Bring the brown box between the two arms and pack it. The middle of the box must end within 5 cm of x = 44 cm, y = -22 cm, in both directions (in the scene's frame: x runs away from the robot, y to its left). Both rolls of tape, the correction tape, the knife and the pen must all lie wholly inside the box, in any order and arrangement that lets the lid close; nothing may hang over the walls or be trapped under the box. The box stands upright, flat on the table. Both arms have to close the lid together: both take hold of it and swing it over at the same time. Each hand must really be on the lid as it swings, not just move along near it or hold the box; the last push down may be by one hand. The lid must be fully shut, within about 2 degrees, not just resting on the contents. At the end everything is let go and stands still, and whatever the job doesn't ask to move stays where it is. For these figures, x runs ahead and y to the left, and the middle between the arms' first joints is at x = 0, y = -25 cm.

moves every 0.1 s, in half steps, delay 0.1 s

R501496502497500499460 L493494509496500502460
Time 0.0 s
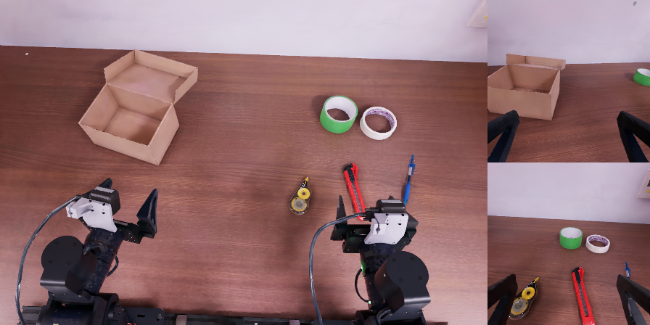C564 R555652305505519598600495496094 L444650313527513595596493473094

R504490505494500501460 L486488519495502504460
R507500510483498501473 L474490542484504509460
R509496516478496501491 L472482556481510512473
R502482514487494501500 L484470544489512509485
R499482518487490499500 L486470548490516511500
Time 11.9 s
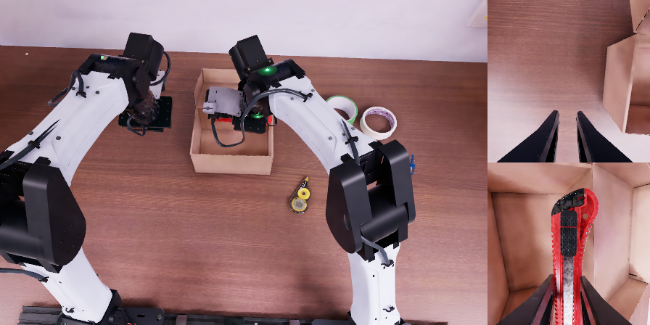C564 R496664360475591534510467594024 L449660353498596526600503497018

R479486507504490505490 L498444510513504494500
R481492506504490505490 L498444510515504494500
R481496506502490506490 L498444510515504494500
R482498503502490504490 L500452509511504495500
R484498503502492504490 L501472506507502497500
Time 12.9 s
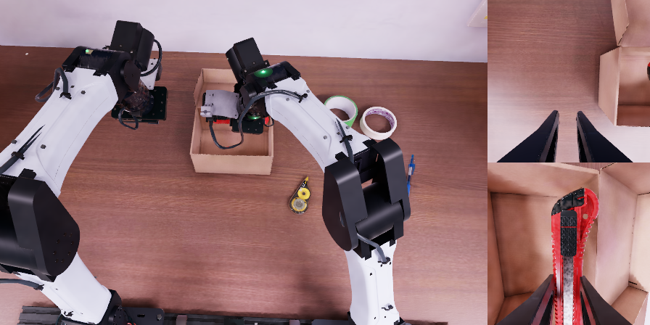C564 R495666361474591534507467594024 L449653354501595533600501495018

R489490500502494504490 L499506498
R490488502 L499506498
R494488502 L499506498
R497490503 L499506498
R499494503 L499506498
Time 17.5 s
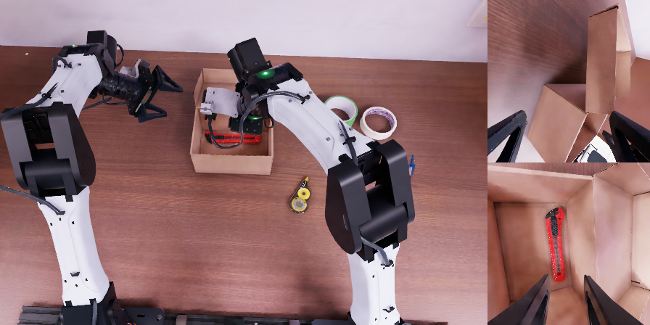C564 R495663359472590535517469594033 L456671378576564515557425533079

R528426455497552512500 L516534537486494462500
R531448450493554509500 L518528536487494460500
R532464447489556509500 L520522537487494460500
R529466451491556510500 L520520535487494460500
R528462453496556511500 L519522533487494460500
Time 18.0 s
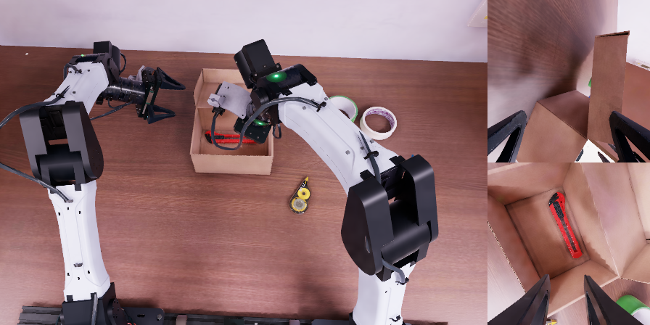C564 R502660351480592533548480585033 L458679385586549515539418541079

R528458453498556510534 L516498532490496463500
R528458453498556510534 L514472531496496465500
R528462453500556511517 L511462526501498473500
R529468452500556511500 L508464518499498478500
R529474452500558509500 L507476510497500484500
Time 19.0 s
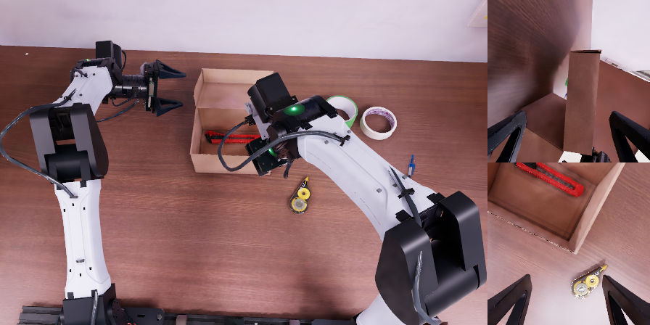C564 R514662333494595529593494537067 L460675391593533518522413543079

R532494458509558507500 L502500504
R533496460509558507500 L501506502
R533500462511558506500 L500510500
R533502462511558506500 L500508500
R535506461511558506500
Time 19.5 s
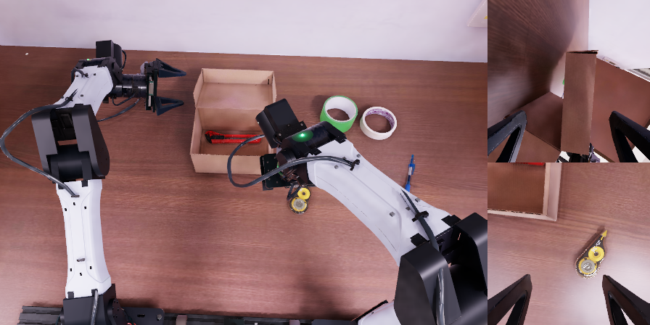C564 R522669322502596527600498499067 L461675391594530517520412544079

R534506463511556506500
R525496476512542503500
R519496483511534500500
R517496488511528500500
R514498487510524498500
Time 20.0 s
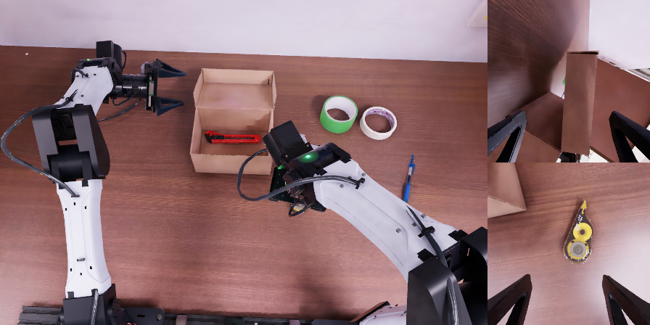C564 R527674315508597525596499471067 L461675391594530517520412544079

R513496490510520498500
R511492495512516497500
R509488496512512497500
R507486497512510497500
R507486497512510497500
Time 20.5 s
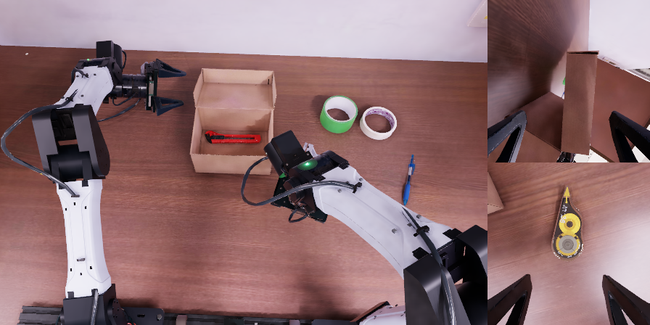C564 R529678312511597522592498461067 L461675391594530517520412544079

R507488497510510498500
R508486499509508496500
R503482503512504497500
R504480505512502497500
R502480506511500495500
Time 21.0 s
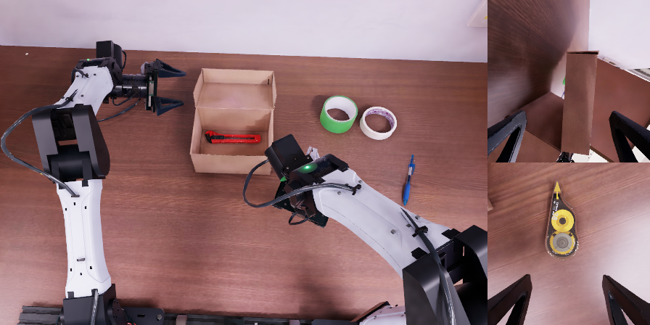C564 R530679311512597521590498456067 L461675391594530517520412543079

R502478506511498495500
R503478507511498495500
R502480506510498498500
R502488504506500498500
R500496500
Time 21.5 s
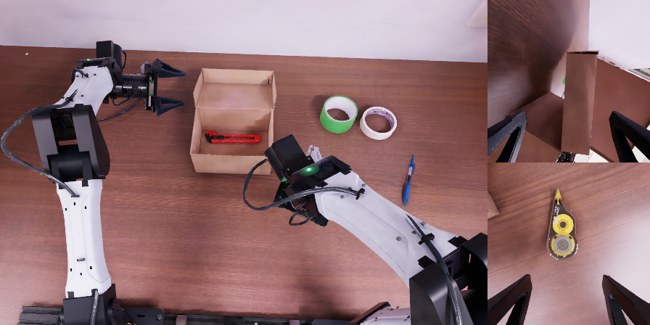C564 R530676312513596526590499456067 L461675391594530517520412543079

hold
hold
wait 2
R499510503
R499518507
R498544516500502500500
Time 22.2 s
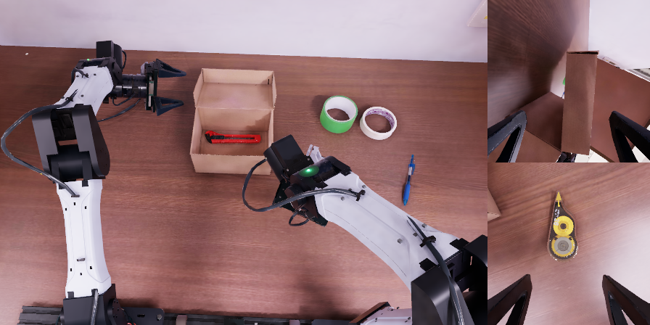C564 R530676313513595527590500456067 L461675391594530517520412543079

R501572522
R510592518492504497500
R517594514489504496500
R519574509492504497500
R519556505492502497500
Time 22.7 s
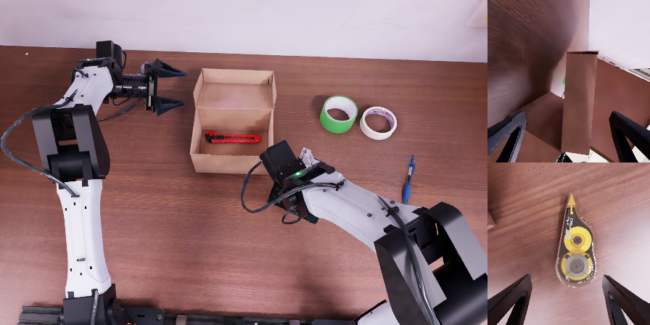C564 R528690318513595529589501455067 L461675391594530517520412543079

R515534500492500497500
R513522499495500498500
R511516500
R512516497
R512514497
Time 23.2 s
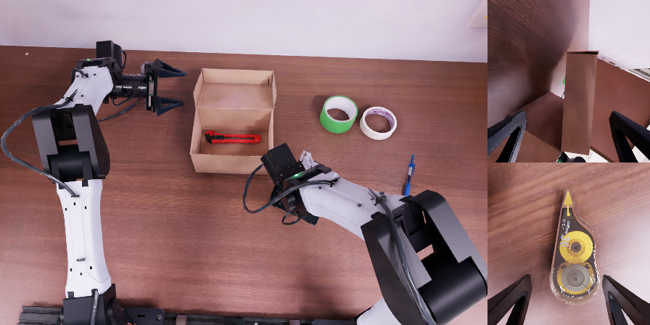C564 R529692318513595528589501455067 L461675391594530517520412543079

R512514497495500498500
R508512499
R504510498
R500504500498498501460
R500500500498498501460
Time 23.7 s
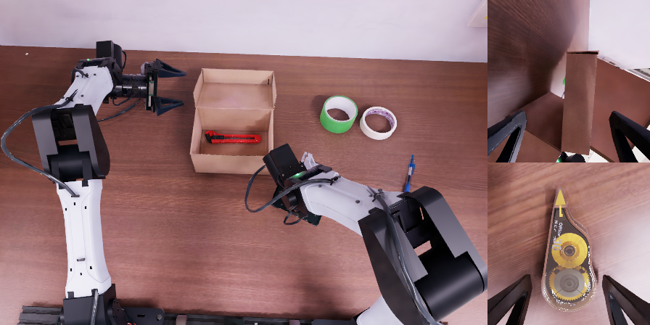C564 R530694318515595526589499455047 L461675391594530517520412543079

R500500500498500501460
R497500499498500501460
R490468513506500504460
R485436526512500508490
R485392526512500508490
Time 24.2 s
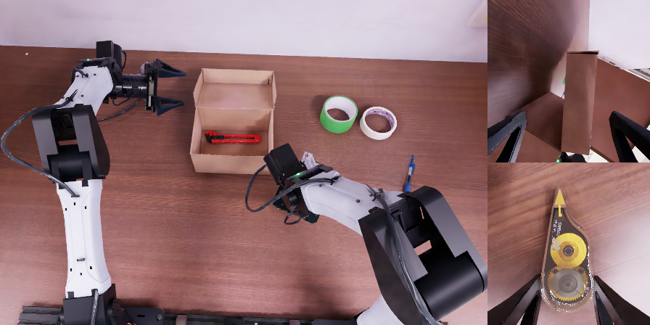C564 R531694317515596525589498455047 L461675391594530517520412543079

R482354529517500510490
R476336541522490510490
R473338542519478509490
R467376545513464505490
R463408546508454503490
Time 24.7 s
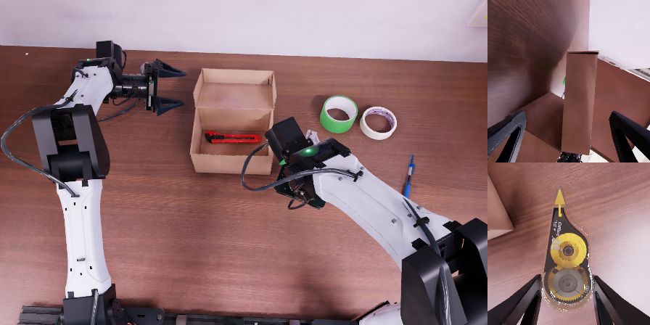C564 R529671320513595527592499460047 L461675391594530517520412543079

R462428543504448500490
R462436543504444500490
R461450541504442500490
R463456540504442500490
R462464538504442498490
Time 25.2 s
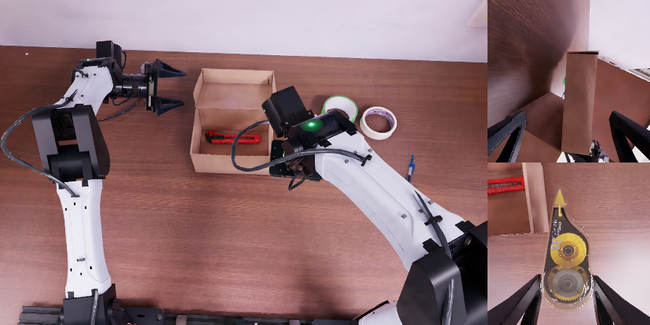C564 R523660327503595531600500490047 L461675391594530517520412543079

R460468539504440498490
R459474537504440500490
R459474537503440501490
R458478538503440501490
R457478541505440502490
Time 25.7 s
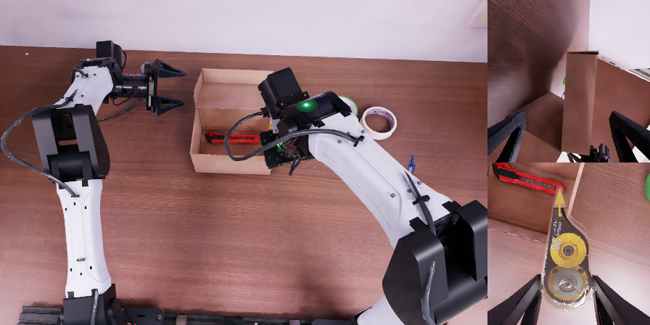C564 R516658335493595530596498529047 L461675391594530517520412543079

R458482538505440502490
R459482537505440502490
R459484537503440503490
R457486536503440503490
R457488536506440504490
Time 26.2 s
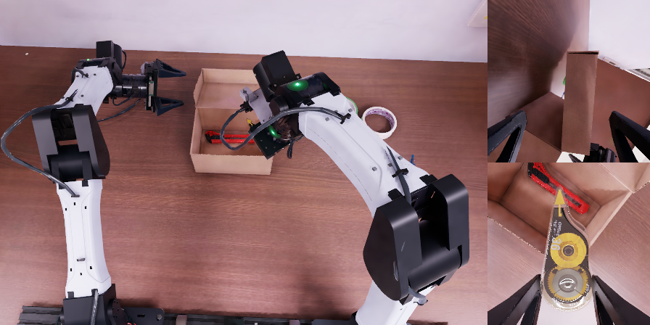C564 R511659341485596525582497557047 L461675391594530517520412543079

R457488536506440504490
R456488534504440505490
R457488536504440505490
R457492536504440505490
R457492536507440506490
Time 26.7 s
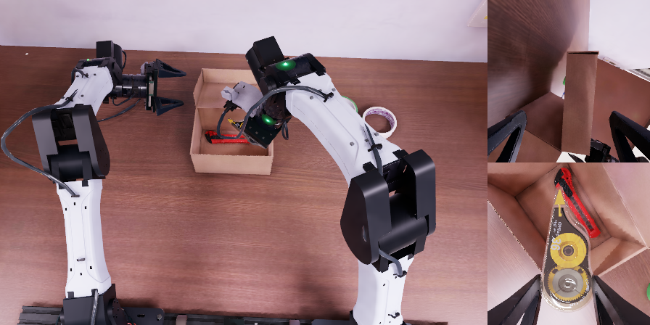C564 R504661348478596516554498584047 L461675391594530517520412543079

R458492534507442506490
R461492530505448507490
R465490526505456507490
R470490522505462507490
R472488516505468507490
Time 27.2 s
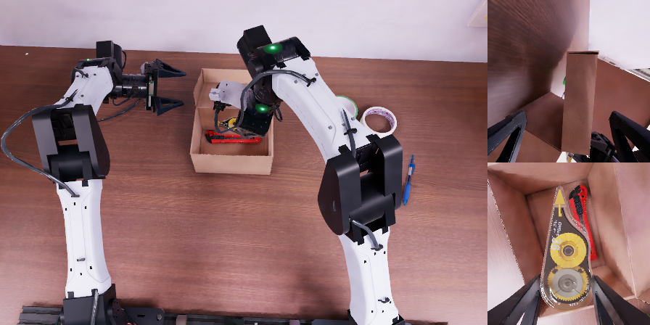C564 R499663353475596509529498596047 L461675391594530517520412543079

R474488516506472508490
R474490516503474507490
R477490512503478507490
R479492507501480508490
R482492499498480505490
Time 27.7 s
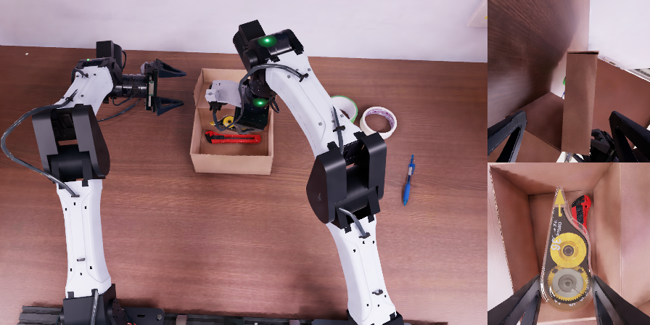C564 R497664356473596505512498599047 L461675391594530517520412543079

R485490500501484506490
R485490505503490507490
R486488502503494507490
R486488502501496508490
R486488502501498508490
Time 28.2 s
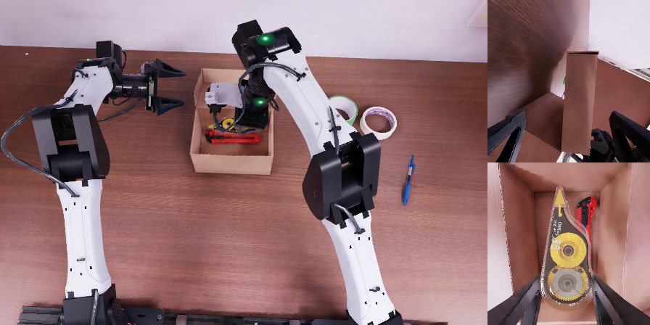C564 R497664356473596503506499600047 L461675391594530517520412543079

R486488502501498508490
R490490502
R492492501
R496496500
hold
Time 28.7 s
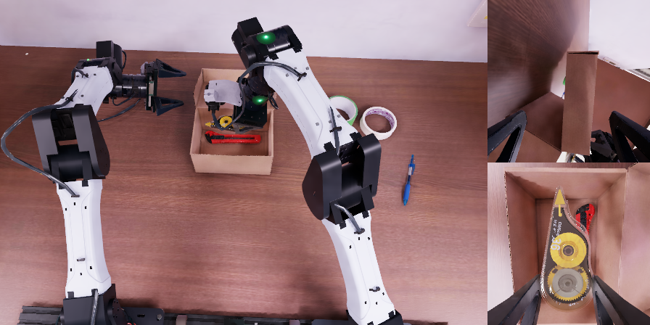C564 R495663356470595503506499600047 L461675391594530517520412543079

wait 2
R499510498497500499490
R501520497493500499490
R501548493485500500490
R503572488476498500490
R505586482470498500490
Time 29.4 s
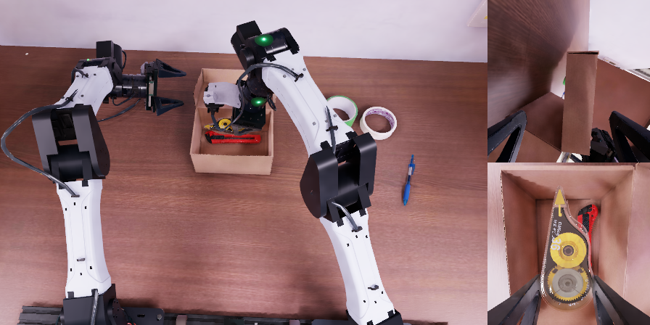C564 R494669355470595497505504600047 L461675391594530517520412543079

R506590484470498502490
R503572488477498503490
R504564483479500502490
R502564480479500502490
R503552481482500503490
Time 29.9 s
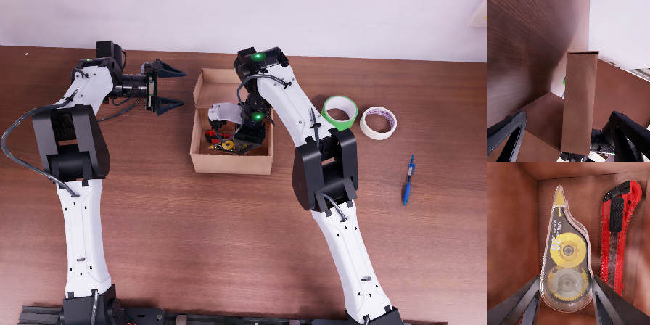C564 R495685352470593480504522597047 L461675391594530517520412543079

R503540486488500503490
R503524492493500503490
R504512494
R504510494
R505510496
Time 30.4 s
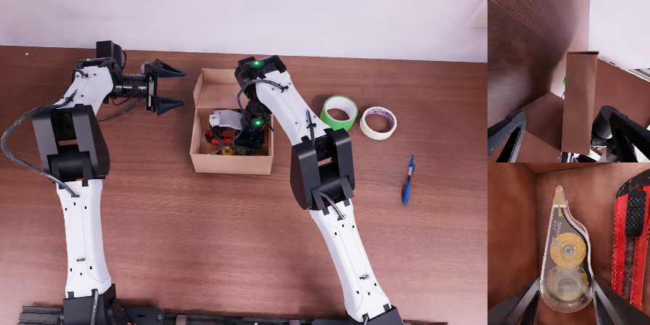C564 R495690351468592476504526596047 L461675391594530517520412543079

R505508496
R506506498
R506504498
R505504496497500499514
R503504497497500499508
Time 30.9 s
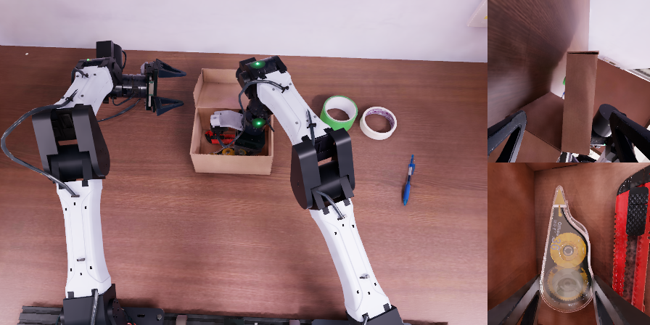C564 R495690351468592476504527596048 L461675391594530517520412543079

R498458510510500502506
R493410525522500506500
R494366531535500505500
R495326539548500505500
R498346531543500503500
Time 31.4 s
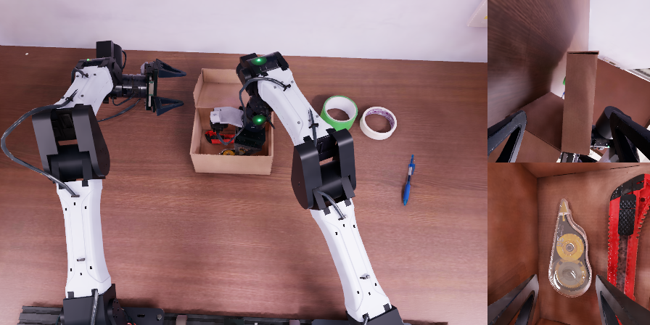C564 R495685352467592479504523597055 L461675391594530517520412543079

R508346523545504498500
R517358514543508494500
R548384499534522492477
R570402489527534493477
R563426484517532495489
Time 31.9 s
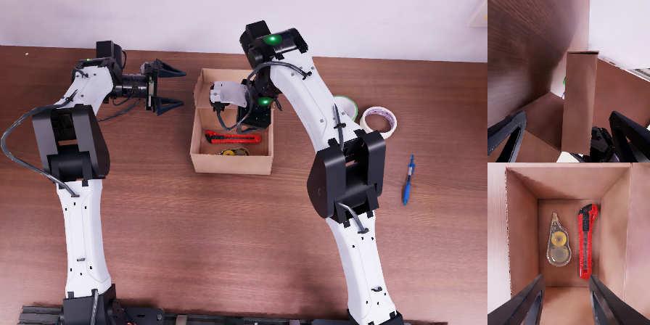C564 R498662355466594504508499600033 L461675391594530517520412543079

R576444484510540493500
R582458484507544495500
R567464484505538496500
R572456484507542497500
R575454483508544499500
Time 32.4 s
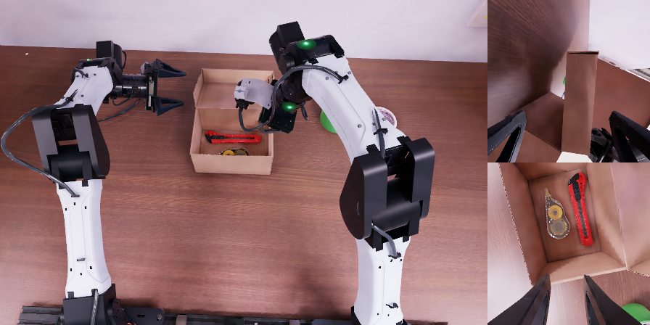C564 R512660352469594511530499595033 L461675391594530517520412543079

R566454482508538499500
R572454486508542499500
R577458482508544499500
R565462483507538497500
R572462484507542497500
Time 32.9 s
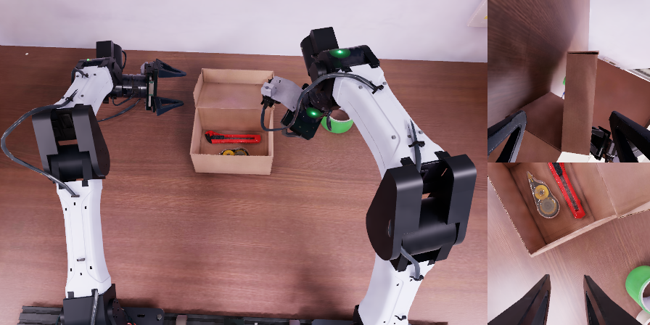C564 R526657348472594517552500585033 L461675391594530517520412543079

R577464482509544496500
R566468482507538497500
R573468483507540497500
R577472482507544497500
R565476483507538495500
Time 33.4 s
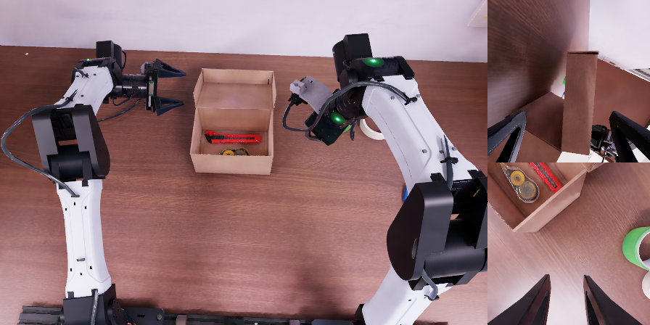C564 R538657344476594523570501571033 L461675391594530517520412543079

R571476482508540494500
R576480480509544496500
R567480480507538495500
R572482480507540495500
R575486481507544495500
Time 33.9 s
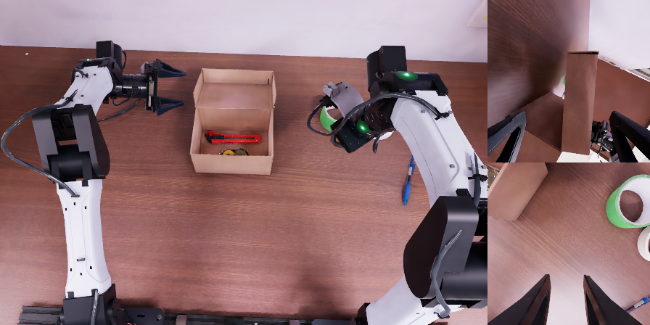C564 R551658341482595527585501553033 L461675391594530517520412543079

R566486482507538495500
R573488482507540495500
R576492480507542495500
R567490480506538493500
R569494479506540493500
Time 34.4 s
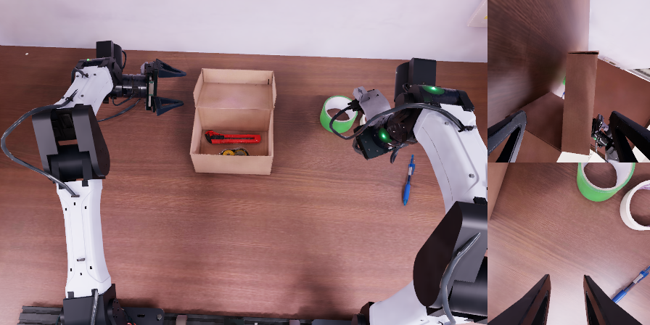C564 R565661338488595530595502531033 L461675391594530517520412543079

R574496479506542493500
R568494481506538493500
R570502481504540494500
R572508480504540494500
R568510477501538493500
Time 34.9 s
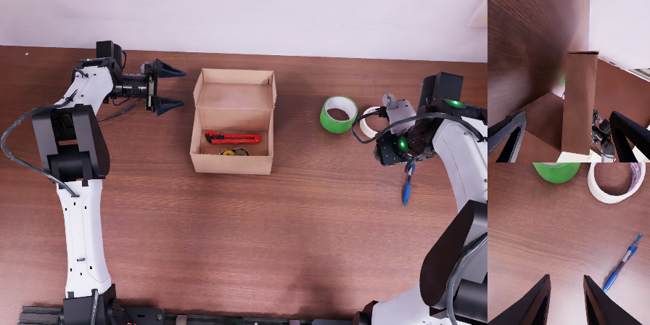C564 R577666335495595532600503509033 L461675391594530517520412543079

R570516476498540494500
R569522479498540494500
R571528478496540495500
R563532475494536496500
R553528477494532496500
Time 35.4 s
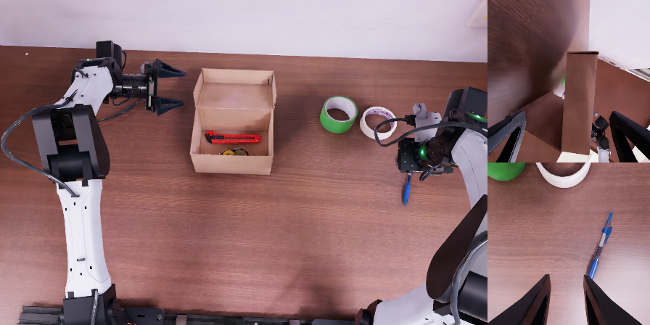C564 R590671331502595531599503487033 L461675391594530517520412543079

R545518483496528495500
R539514485496524495500
R534512488496520495500
R529510487498518494500
R526506491498516494500
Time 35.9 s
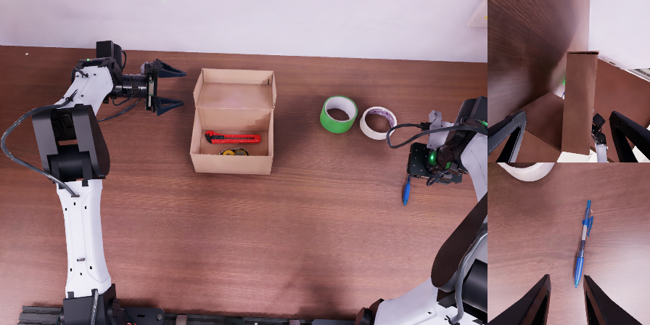C564 R596674330504595530597504475033 L461675391594530517520412543079

R526506489498516494500
R526508489496516495500
R528508490498516494500
R522506490497512493500
R517502493497510493500
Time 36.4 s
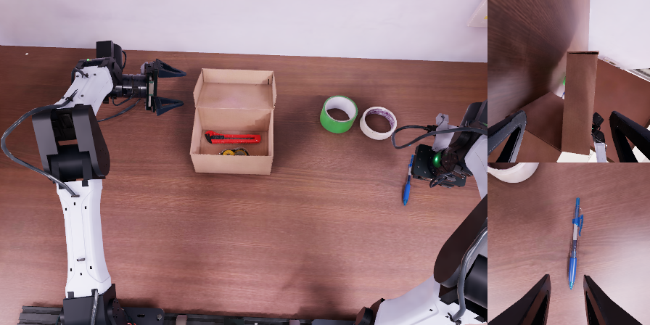C564 R599676329505595529595504470033 L461675391594530517520412543079

R512500493497508493500
R512500493498506494500
R510500493498506494500
R510500493498506494500
R508500494498506494500
R507500495498504496500
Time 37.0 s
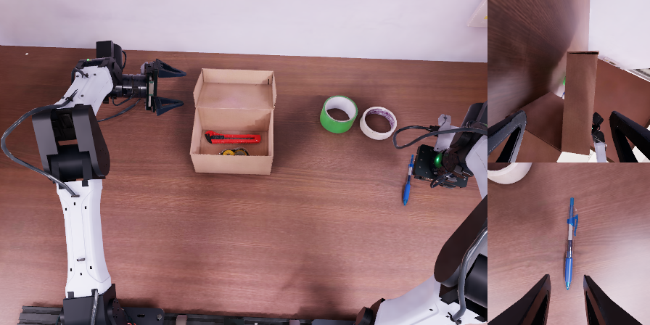C564 R600676328507596528595503468033 L461675391594530517520412543079

R504498498
hold
hold
hold
hold
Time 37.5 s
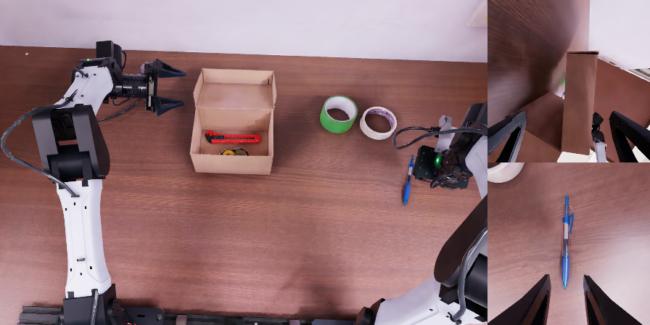C564 R600676328509596527594501467033 L461675391594530517520412543079

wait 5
R500506504
R501516506
R500544509
R498574510496502502500
R495596509493502503500
R492604506490504507500
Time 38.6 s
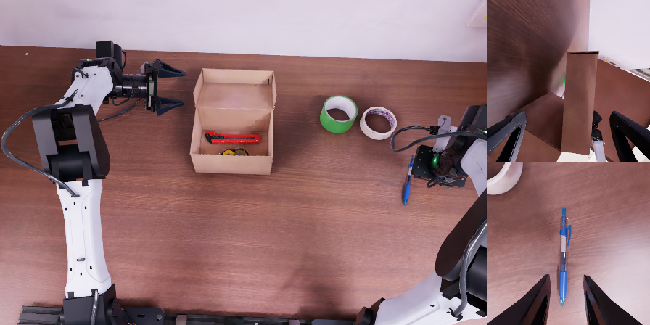C564 R603683331511594531594500466033 L461675391594530517520412543079

R491580504491502504500
R488558503493500503500
R487534501
R487522501
R486518497
